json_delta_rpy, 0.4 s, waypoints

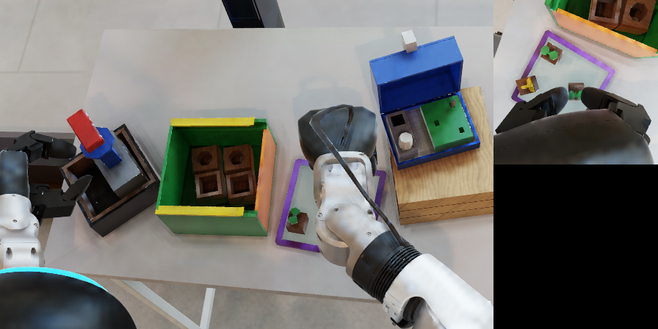R 346 -68 63, -11 24 -96, 93 38 -1, 15, tips -20 77 127, -19 96 121, -51 43 53. L 336 242 94, 55 -61 -57, 78 63 7, 36, tips 20 58 127, 17 96 125, 47 33 51. Camera 1 -199 854, 40 25 -88, 12 -97 -23

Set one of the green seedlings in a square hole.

{"right": {"position": {"x": -0.1, "y": 0.3, "z": -13.2}, "rotation": {"roll": 0.0, "pitch": -0.5, "yaw": 0.1}, "grip": 0.35, "thumb": {"thumb_x": -0.7, "thumb_y": -6.0, "thumb_z": 1.6}, "index": {"index_x": -1.5, "index_y": 4.4, "index_z": 1.5}}, "left": {"position": {"x": 0.1, "y": 0.2, "z": -0.2}, "grip": 0.42, "thumb": {"thumb_x": 0.0, "thumb_y": 0.4, "thumb_z": 0.0}, "index": {"index_x": -0.1, "index_y": -0.3, "index_z": -0.1}}}
